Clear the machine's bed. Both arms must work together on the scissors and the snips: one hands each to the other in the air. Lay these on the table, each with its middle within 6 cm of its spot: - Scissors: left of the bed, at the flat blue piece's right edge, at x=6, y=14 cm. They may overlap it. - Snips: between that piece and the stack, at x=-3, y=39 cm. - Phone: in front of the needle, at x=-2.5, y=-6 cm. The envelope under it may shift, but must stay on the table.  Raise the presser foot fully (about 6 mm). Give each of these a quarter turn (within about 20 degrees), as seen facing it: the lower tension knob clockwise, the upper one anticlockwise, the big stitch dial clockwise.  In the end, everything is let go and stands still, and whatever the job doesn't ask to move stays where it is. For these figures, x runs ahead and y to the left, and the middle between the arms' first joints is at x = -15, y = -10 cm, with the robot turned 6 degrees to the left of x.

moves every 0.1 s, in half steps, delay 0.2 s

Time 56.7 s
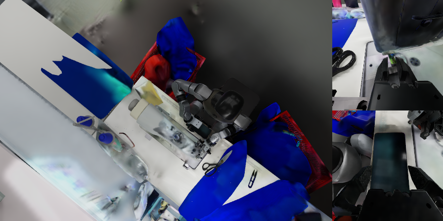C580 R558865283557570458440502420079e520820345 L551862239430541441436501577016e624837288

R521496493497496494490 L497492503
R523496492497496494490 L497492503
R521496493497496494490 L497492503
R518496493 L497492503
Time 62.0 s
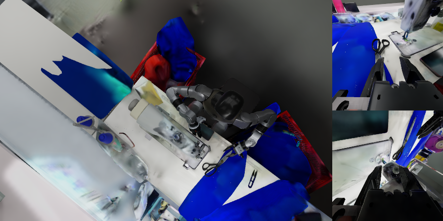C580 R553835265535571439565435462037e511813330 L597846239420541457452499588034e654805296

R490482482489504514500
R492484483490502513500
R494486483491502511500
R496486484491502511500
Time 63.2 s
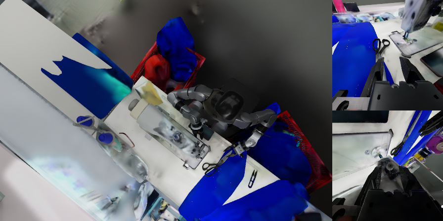C580 R554831262527569433574441468037e513817325 L597846239420542456452500588034e654805296

R497498497
hold
hold
hold
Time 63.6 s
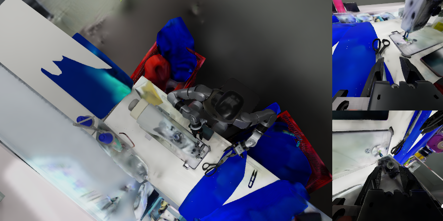C580 R553831261526569432574441467037e513817324 L597846239420542456452500588034e654805296

R501506490
R503510483
R504512482
R504510490
R504510490
R506508492499498499500
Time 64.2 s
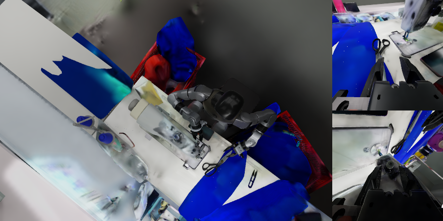C580 R553832259525569432573441467037e514817323 L597846239420542456452500588034e654805296

R504510490
R506510492
R506512492e513516493
R507510493e513514493
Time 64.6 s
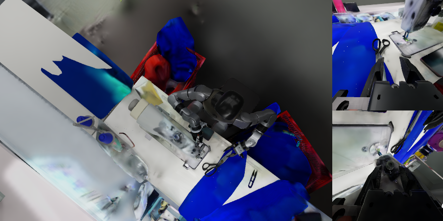C580 R553833257525568431573440468037e514818322 L597846239420542456452500588034e654805296

R501506496500500500464
R499502499500500503464
R501500501500500500478
R501500501500500500481
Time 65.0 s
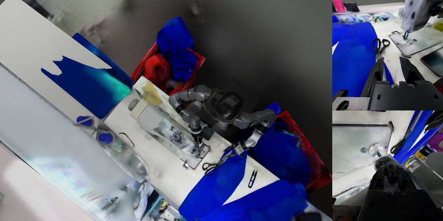C580 R554834256526568431573440468021e515820321 L597846239420542456452500588034e654805296

R501500501500500500481
R501500501500500500481
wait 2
R501500501493502487490
R503500500486504474490
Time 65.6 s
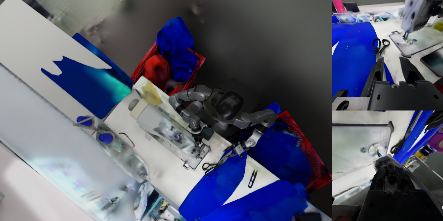C580 R554834256525568431574440468020e516820322 L597846239420542456452500588034e654805296

R501498499482504465490
R501498499483504463490
R501498499482504462490
R503498500482504462490
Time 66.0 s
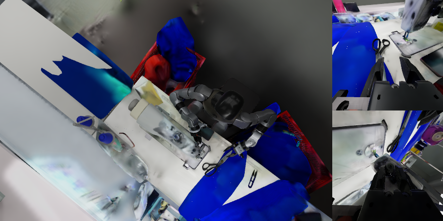C580 R554834255531560426565429471020e517822327 L597846239420542456452500588034e654805296

R503496500482504462490
R501496499483502460490
R501496499482502459490
R503496500482502459490
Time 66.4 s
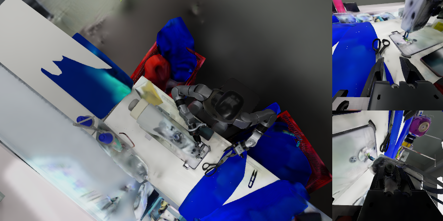C580 R554834255542540418543412478019e520824336 L597846239420542456452500588034e654805296

R503496500482502456490
R501498499483500457490
R503496500482500456490
R503498500485500456490
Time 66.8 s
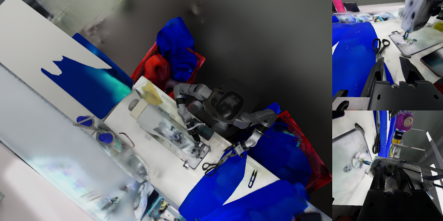C580 R554833255548520414520403489019e524826340 L597846239420542456452500588034e654805296

R503496500485500453490
R503498500485498453490
R503496500485498453490
R503498500483498455490
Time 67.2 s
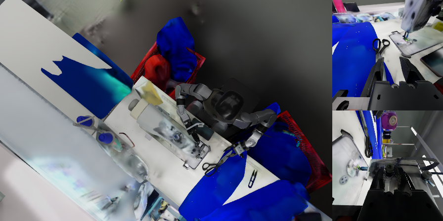C580 R554833255550499413496400499020e527828340 L597846239420542456452500588034e654805296

R503498500483496455490
R501498501485496456490
R501498501485494456490
R501496501483494455490
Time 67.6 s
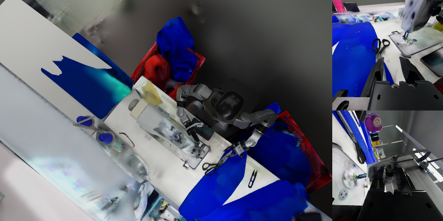C580 R554832255548477415471405510019e529830337 L597846239420542456452500588034e654805296

R501498501483494457490
R500500503485496459490
R501500501490496473490
R501502501497498486490
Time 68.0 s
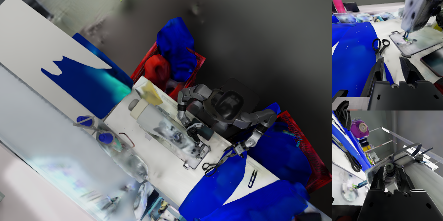C580 R554832255542457420449416518019e531832332 L597846239420542456452500588034e654805296

hold
R504498501
R503498500
hold
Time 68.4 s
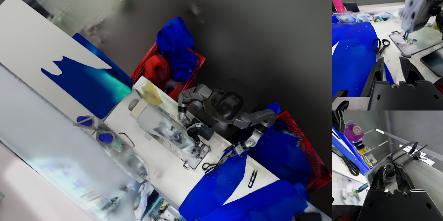C580 R554832255538452421442421520020e532833330 L597846239420542456452500588034e654805296

hold
hold
hold
hold
R503500500500498500516
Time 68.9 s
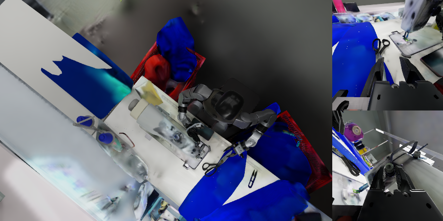C580 R554832255538451421441422520020e532833330 L597846239420542456452500588034e654805296

R503500500500498500516
R501500501499498501513
hold
hold
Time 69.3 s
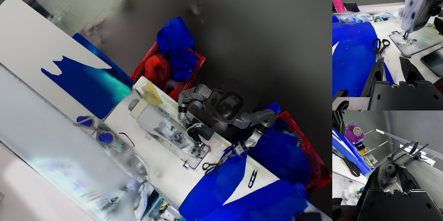C580 R554832255538452421441422519033e532833330 L597846239420542456452500588034e654805296

hold
hold
R498490516496504501500
R500480531493506504500
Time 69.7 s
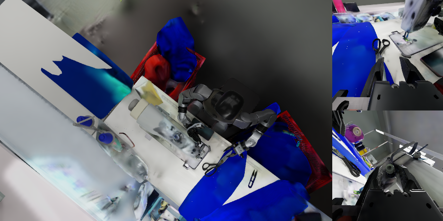C580 R554832255539451422441422520034e532833329 L597846239420542456452500588034e654805296

R490444532487510507500
R481416524484512510500
R475408505483514508500
R475416489484512507500
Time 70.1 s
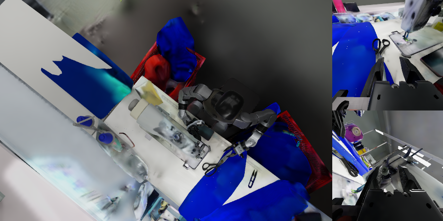C580 R554827260538450422444420524034e532832335 L597846239420542456452500588034e654805296

R482440476490510504500
R487458473491508503500
R497470472496506501500
R504474473
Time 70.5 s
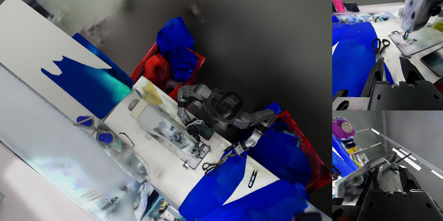C580 R551815258536445425450420533034e531831337 L597846239420542456452500588034e654805296

R503484483500502497466
R499490493500502497466
R500498497501502499480
R500500497501500501484
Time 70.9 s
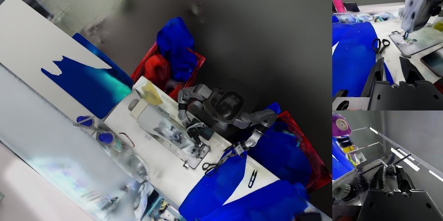C580 R551811254535444425450421536021e531832334 L597846239420542456452500588034e654805296

R501502496510500513484
R501502496520500526484
R501504496527502536490
R503504497528502537490
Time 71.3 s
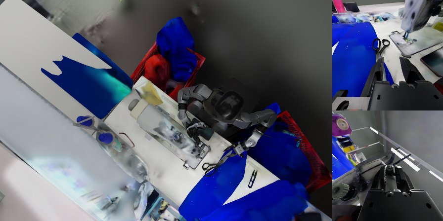C580 R551810254537447424453419534017e530831334 L597846239420542456452500588034e654805296

R503502497527502536490
R501502496527502533490
R500504497527502533490
R500504497527502533490
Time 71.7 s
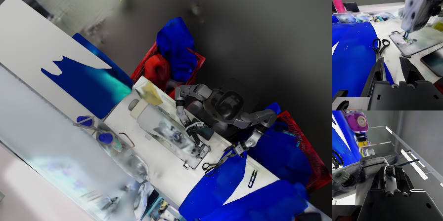C580 R551811254545466418470407522017e526828338 L597846239420542456452500588034e654805296

R500504497527502533490
R500504497527502533490
R500504497527502533490
R500504497527502533490
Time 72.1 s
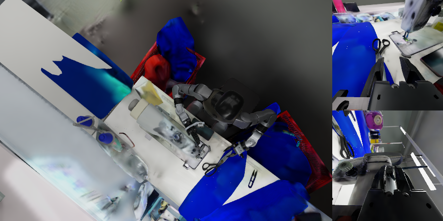C580 R552811254550491414492400506017e520823338 L597846239420542456452500588034e654805296

R499504499527502533490
R499506499527502533490
R499506499527502533490
R499506499525502531490
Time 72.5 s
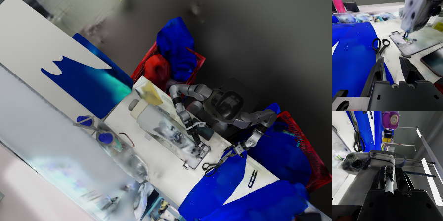C580 R552812254549516414514401490017e516819336 L597846239420542456452500588034e654805296

R497506500525502531490e485484456
R497506500525502531490e488484450
R494506500525502531490
R497506500527502530490
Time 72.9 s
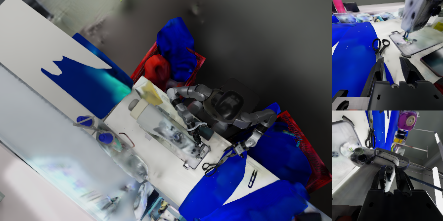C580 R552813254543538418534409475017e512814329 L597846239420542456452500588034e654805296

R496506501527504530490
R496506501527504533490
R496506501527504533490
R496504501528502534490
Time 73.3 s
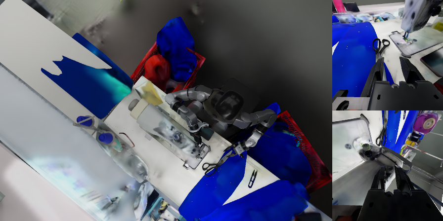C580 R551813254533558426552423463017e510809319 L597846239420542456452500588034e654805296

R494504500520502520490
R494504500510502507490e497478489
R497502500e497490503
hold
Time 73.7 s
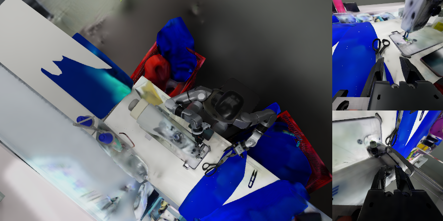C580 R551814254522572434564438454017e509802310 L597846239420542456452500588034e654805296

hold
hold
hold
hold
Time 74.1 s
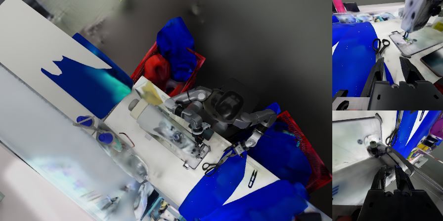C580 R551814254522572434564439454017e509801310 L597846239420542456452500588034e654805296

R497500500501502499520
R497500500501502499520
R497500497500502500516
R497494494
R497496494
R497496497
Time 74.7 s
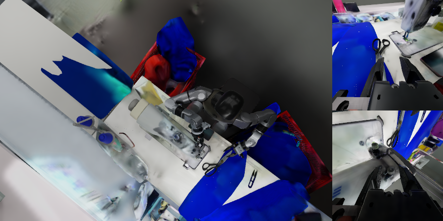C580 R551814255522574436564440452036e509801310 L597846239420542456452500588034e654805296

R497496497
R501498501489500489500
R504498507479500476500
R507500513473500467500
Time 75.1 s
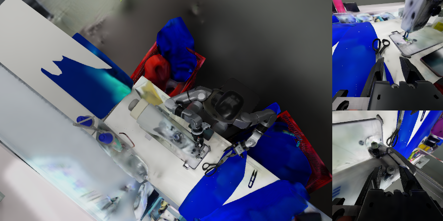C580 R551814254522573435562438452036e509802311 L597846239420542456452500588034e654805296

R510492513468498464500
R510492513468498467500
R507494516472498474500
R507494516477496480500
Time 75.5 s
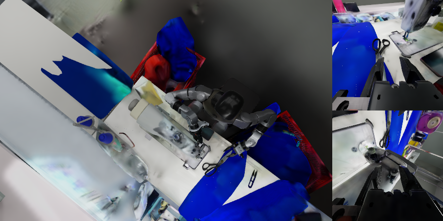C580 R552816256533560427549423459036e509809321 L597846239420542456452500588034e654805296

R507492513480496483500
R508496511482496484500
R507500513485498484500e524526538
R506502514485498484500e527526538
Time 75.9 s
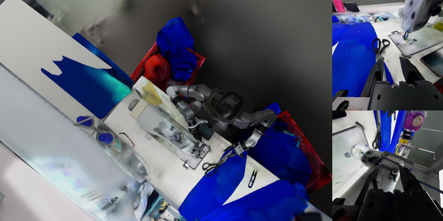C580 R552816258541544420536412470037e511813333 L597846239420542456452500588034e654805296

R504498510490498490500
R506496506494496497500
R507496504
R507500504
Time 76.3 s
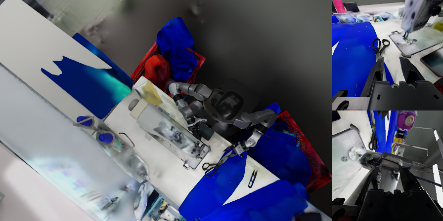C580 R552816260544533416527406477037e515817339 L597846239420542456452500588034e654805296

R507500504
R507502504
R506502503
R506500503
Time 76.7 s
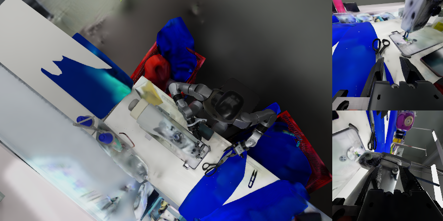C580 R552815260544532416528406479037e515817339 L597846239420542456452500588034e654805296

R503500503
R503500503
hold
hold
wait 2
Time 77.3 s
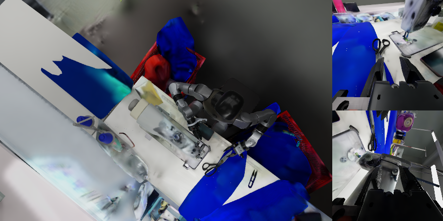C580 R553816260545532417527406479037e515817339 L597846239420542456452500588034e654805296

hold
hold
hold
hold
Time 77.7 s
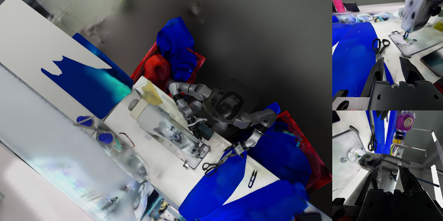C580 R553816260545532417527406479037e515817339 L597846239420542456452500588034e654805296

hold
hold
hold
hold
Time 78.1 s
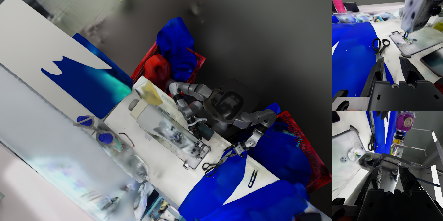C580 R553816260545532417527406479037e515817339 L597846239420542456452500588034e654805296

hold
hold
